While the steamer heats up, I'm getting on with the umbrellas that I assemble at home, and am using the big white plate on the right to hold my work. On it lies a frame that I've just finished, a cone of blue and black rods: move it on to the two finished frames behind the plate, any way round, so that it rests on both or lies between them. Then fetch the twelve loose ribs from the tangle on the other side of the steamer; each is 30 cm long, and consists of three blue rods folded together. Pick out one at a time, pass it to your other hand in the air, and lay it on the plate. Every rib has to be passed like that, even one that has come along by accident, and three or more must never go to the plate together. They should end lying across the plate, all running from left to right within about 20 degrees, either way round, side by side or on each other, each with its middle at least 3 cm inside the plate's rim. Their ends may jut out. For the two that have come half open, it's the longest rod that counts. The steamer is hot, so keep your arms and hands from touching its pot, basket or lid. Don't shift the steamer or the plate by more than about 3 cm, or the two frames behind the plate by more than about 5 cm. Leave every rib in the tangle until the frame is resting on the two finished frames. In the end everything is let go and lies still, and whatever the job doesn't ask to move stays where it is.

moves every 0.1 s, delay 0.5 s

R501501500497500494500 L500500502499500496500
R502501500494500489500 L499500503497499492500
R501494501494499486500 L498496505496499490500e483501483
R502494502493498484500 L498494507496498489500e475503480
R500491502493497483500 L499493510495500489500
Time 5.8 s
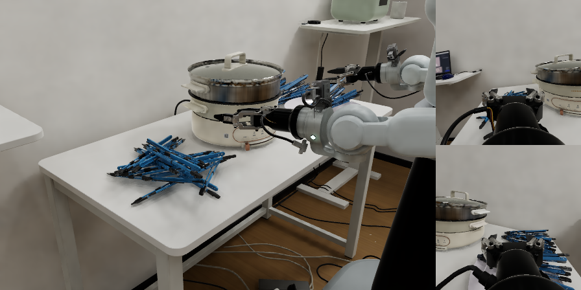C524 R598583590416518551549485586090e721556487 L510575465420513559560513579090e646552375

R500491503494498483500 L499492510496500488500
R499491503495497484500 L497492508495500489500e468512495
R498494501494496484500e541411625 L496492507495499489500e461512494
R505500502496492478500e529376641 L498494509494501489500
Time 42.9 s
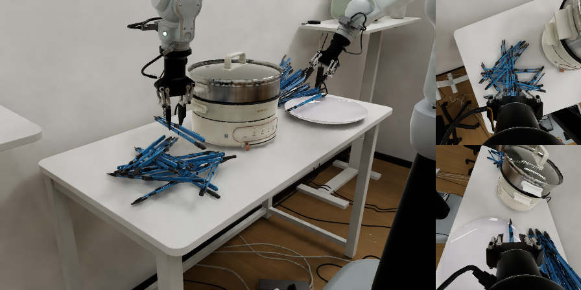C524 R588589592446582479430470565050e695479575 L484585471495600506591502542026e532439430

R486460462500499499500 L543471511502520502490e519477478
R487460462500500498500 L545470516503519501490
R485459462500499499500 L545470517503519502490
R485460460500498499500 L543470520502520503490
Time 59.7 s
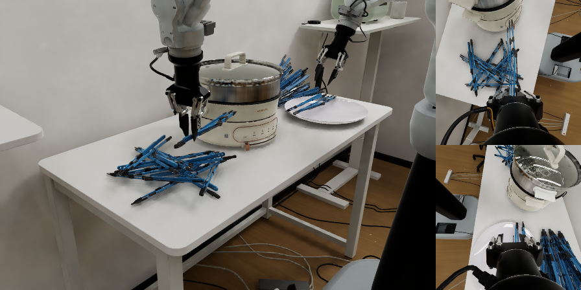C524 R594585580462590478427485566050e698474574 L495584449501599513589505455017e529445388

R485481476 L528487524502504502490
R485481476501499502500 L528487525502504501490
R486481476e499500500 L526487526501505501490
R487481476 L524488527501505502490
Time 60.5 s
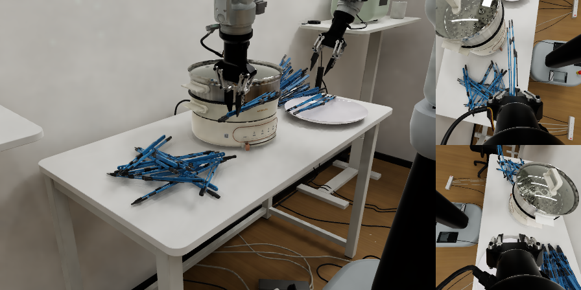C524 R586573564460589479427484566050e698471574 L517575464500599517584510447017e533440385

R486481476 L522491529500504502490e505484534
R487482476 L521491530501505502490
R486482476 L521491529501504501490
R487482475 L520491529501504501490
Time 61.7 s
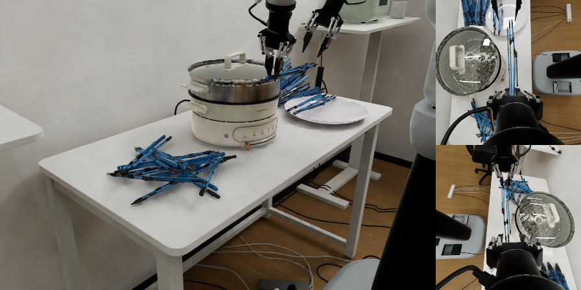C524 R572553537460589478427484567050e687465575 L542563498498597522575516436017e537428414

R491499488 L505487507
R492499490 L504490506e516487509
R494499492e485483494 L503492505e517486510
R494499493e485479492 L502493503
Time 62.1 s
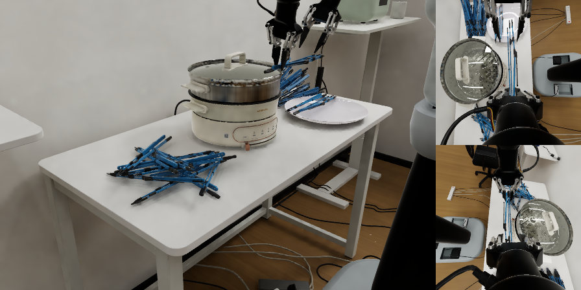C524 R568550530458588477427483566050e681458574 L546557505497597523574518435017e542423420

R494499496 L502494503
R494499495 L503494503
R494499494e486483492 L503494504
R496499496e489484492 L502496503
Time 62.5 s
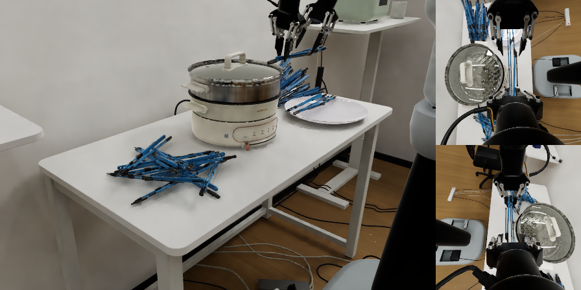C524 R565549526458588477427483566050e675453573 L548553507497597524574518435017e546420421

L501498501e507496505
Le506496504
hold
hold
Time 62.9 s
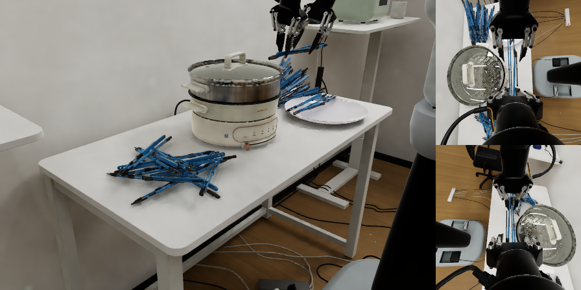C524 R563549523458588477427483566050e671448571 L549550508497597524574518435017e548417422

hold
hold
hold
hold
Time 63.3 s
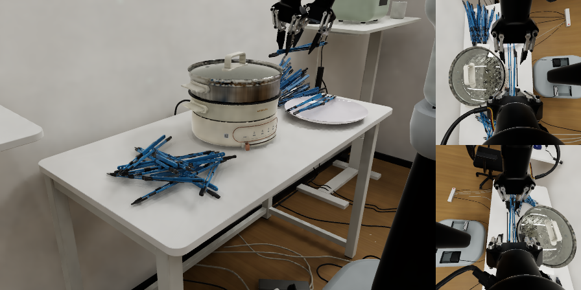C524 R563549523459588478426482565050e669445569 L549549509497597524574518435017e550417422

hold
hold
R498503499500500500460
R497506498500500500460
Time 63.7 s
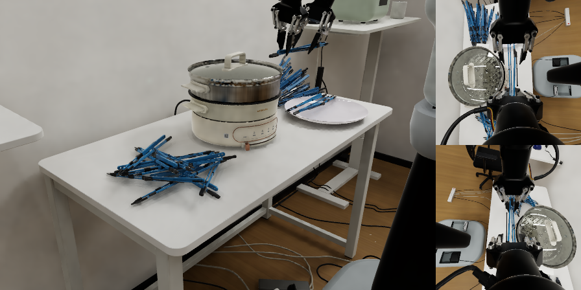C524 R563549523459588478426482565050e669445569 L549550508497597523574518435017e550416422

R499505498500500499460e492491495
R500502499500500499478e494490495
R501501501501500500478 L501500502
R500501500500500500478
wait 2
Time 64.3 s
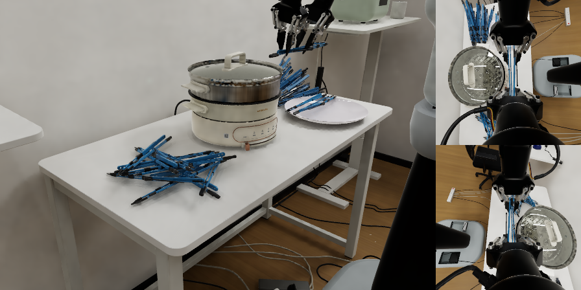C524 R562550523459588477427483566024e668445569 L549550508497597523574518435017e550416423

hold
hold
R500504500 L500503501500501500520
R500508500 L500507501500501500520
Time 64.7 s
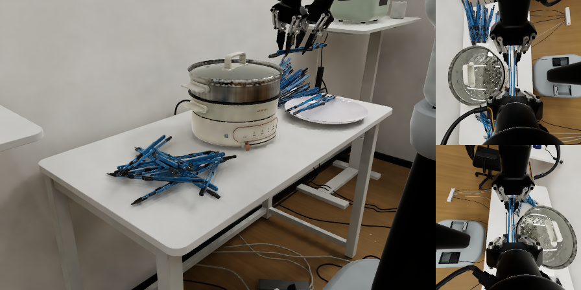C524 R562550523459588478427482566024e667443568 L549550508497597523574518435017e550416423

R505515504e496495497 L491507491500499499517
R509520510e498496498 L479506478499497499505
R514523515 L472506473499495499500
R515522515 L470507475500495499500
R516521517 L469511478500495498500
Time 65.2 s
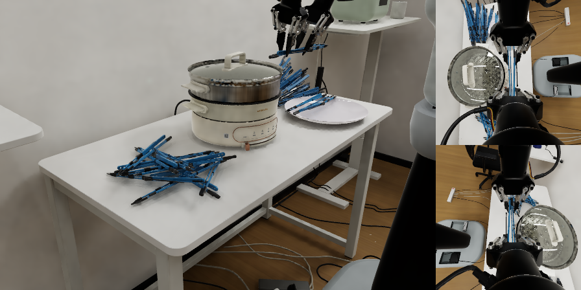C524 R562552523459588478427483566024e666443568 L550551509497597524573518434031e549417422

R516520518499501499490 L468513480499495498500
R517518519 L467516482499495498500
R516517520 L468517483499495498500
R516517521499502499490 L468518483499495498500
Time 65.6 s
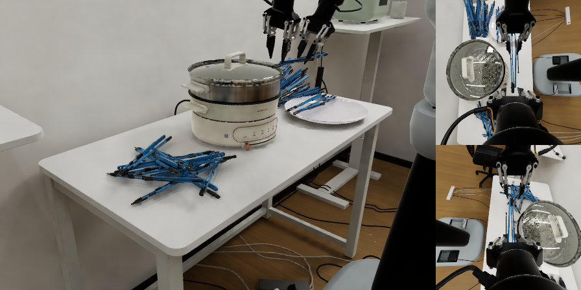C524 R566560528459588478426482565024e667444569 L541553502498597523575517436035e547418418

R516517522 L468518484499495498500
R516516523 L467519483499495498500e482519488
R516516522 L467519483499495499500e482520487
R515516523499501499490 L468518483500495498500
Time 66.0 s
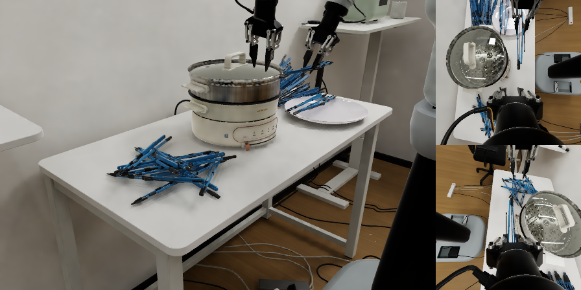C524 R571566533460589477426483565024e671447570 L531557496499597522578515439035e543421415

R515516523 L468518482499495498500
R514515525e515514504 L467519481499494498500
R515515524e515515504 L468519482499495498500
R513515524498502500490 L467519481499495498500
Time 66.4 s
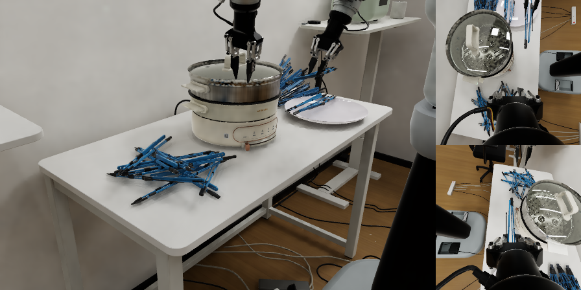C524 R577573541460589477426484566024e675450572 L520564492500598522581513443035e538427413

R513515524 L467519482499495499500
R514516526 L467519481499495499500
R514515525 L468520481499495498500e487522492
R514515525500501499490 L467520480499494498500e487523492
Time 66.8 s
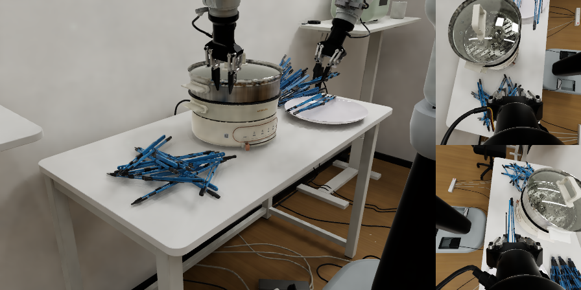C524 R583580551461589476426485566024e680455573 L507571486502598521584510447035e532434411

R513515525 L468519481499494498500
R513515526499501499490e507514503 L468518482499495498500
R513516526e507515503 L467519481499495499500
R511515527 L467520480499494499500
